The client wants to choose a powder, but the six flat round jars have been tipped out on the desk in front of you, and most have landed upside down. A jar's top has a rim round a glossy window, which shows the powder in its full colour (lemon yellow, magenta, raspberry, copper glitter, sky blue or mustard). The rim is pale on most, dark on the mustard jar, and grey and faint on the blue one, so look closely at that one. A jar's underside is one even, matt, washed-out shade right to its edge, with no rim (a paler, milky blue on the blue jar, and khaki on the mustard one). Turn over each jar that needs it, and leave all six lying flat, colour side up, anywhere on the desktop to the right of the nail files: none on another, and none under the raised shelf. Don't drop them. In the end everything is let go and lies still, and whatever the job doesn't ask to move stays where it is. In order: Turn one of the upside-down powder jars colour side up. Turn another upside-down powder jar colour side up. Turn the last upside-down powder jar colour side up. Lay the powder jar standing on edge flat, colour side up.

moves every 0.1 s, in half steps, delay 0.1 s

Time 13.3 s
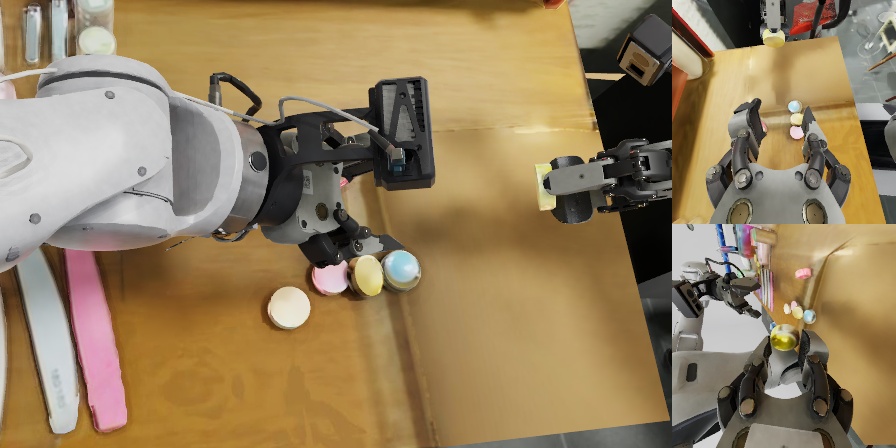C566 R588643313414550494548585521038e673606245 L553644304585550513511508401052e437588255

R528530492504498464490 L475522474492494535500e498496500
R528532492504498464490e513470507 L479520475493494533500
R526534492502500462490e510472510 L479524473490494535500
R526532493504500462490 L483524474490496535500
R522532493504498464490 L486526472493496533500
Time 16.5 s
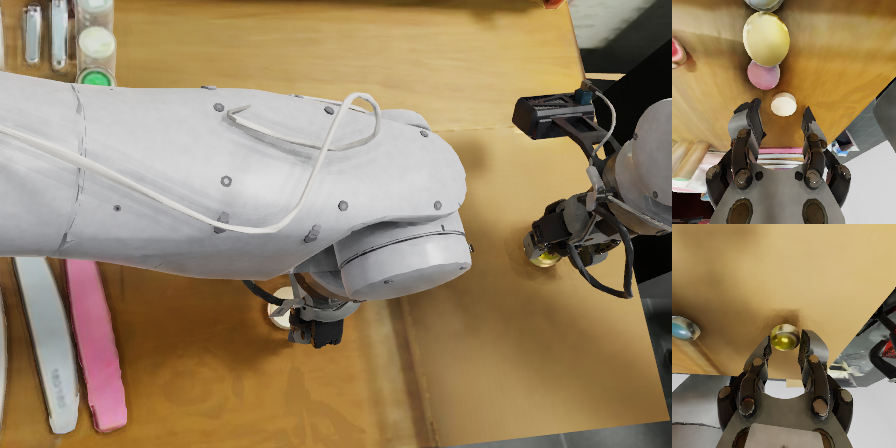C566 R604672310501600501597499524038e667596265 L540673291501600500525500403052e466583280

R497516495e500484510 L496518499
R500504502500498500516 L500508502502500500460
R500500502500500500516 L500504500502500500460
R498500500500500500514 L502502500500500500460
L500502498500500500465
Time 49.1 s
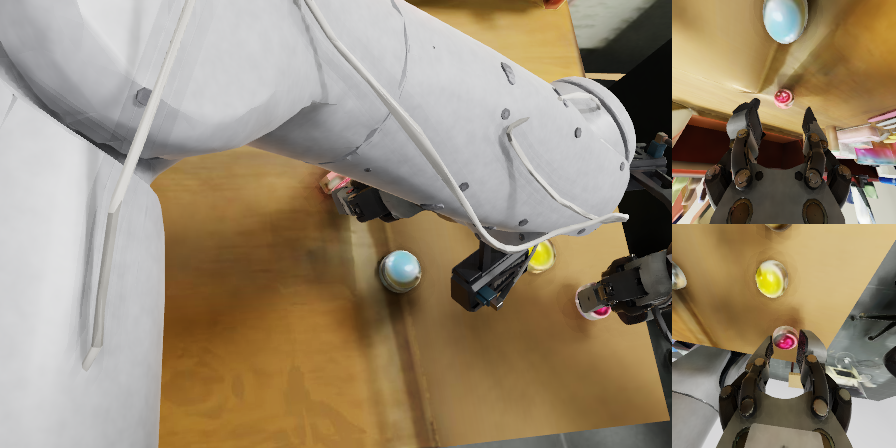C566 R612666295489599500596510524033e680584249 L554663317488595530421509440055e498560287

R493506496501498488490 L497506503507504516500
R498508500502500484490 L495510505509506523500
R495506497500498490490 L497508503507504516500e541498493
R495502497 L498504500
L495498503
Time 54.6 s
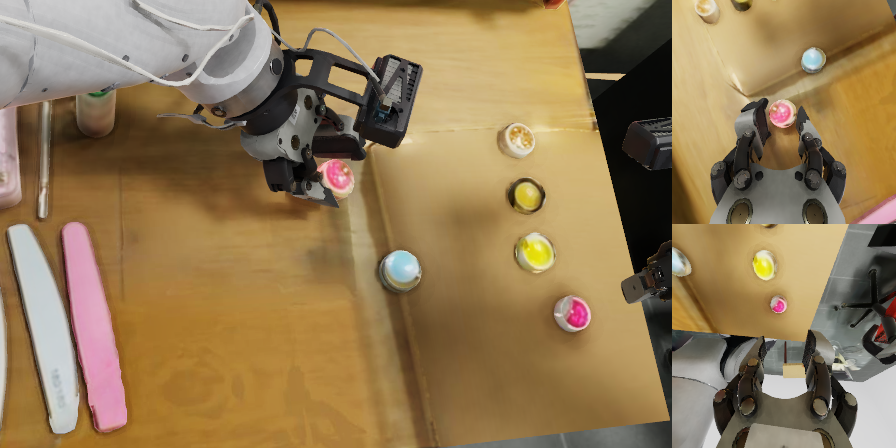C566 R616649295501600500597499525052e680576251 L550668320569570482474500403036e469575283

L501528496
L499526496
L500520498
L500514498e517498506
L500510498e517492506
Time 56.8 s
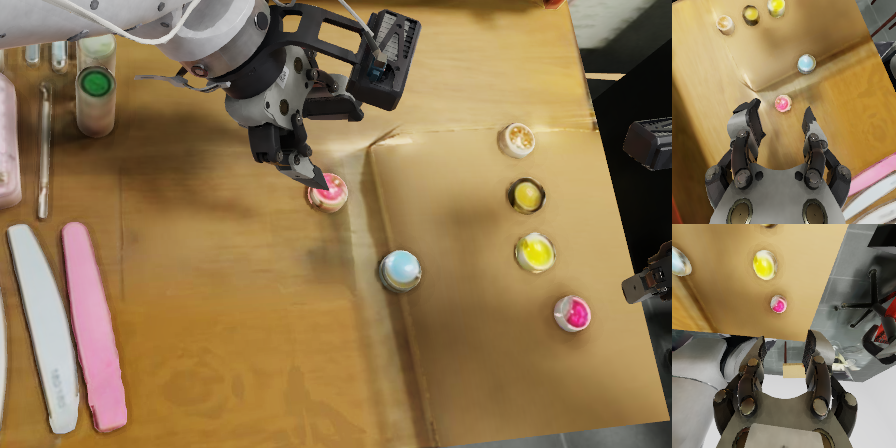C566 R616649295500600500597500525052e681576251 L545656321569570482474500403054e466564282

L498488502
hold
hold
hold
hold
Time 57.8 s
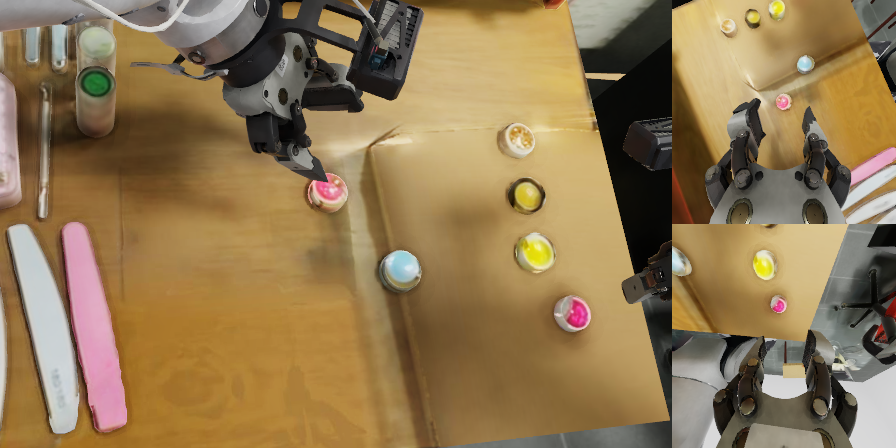C566 R616649295500600500597500525052e681576251 L544653321569570482474500403054e466560281

hold
hold
hold
hold
hold
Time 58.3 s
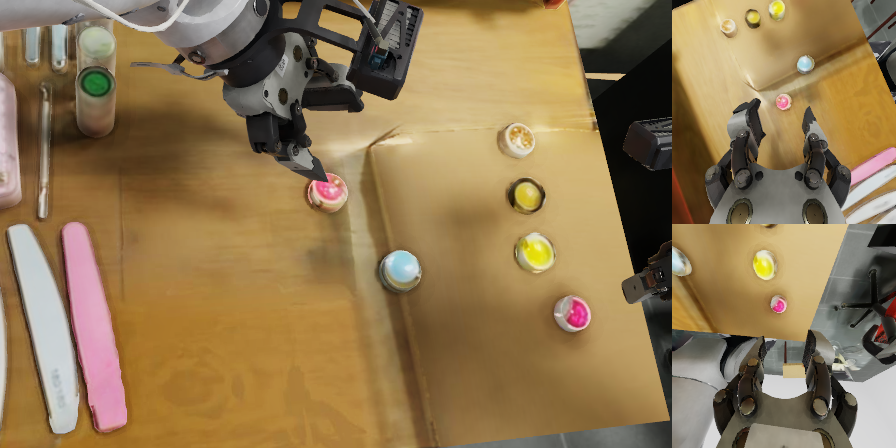C566 R616649295500600500597500525052e681576251 L544653321569570482474500403054e466560281

done
